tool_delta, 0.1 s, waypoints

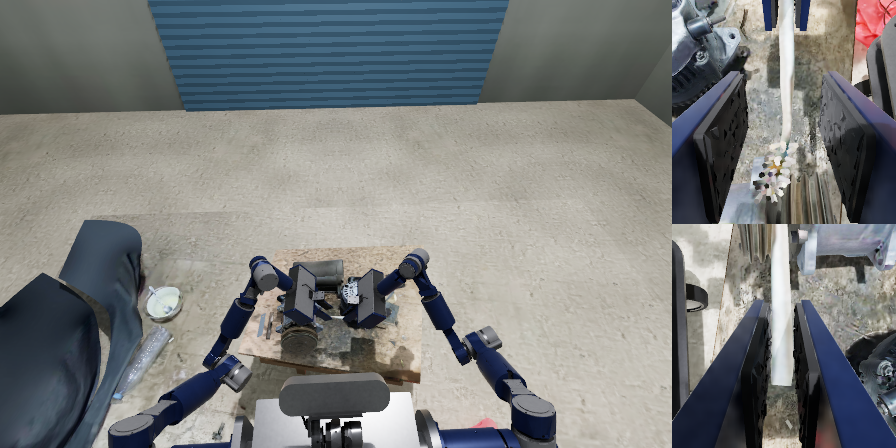R 37 1023 551, -51 86 2, 4 0 100, 9. L -31 1003 554, 58 82 -1, -2 1 -100, 30. Camera 1230, 0 73 68, 100 0 0

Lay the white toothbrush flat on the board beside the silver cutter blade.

R499500500500500500491 L500501521498500500501
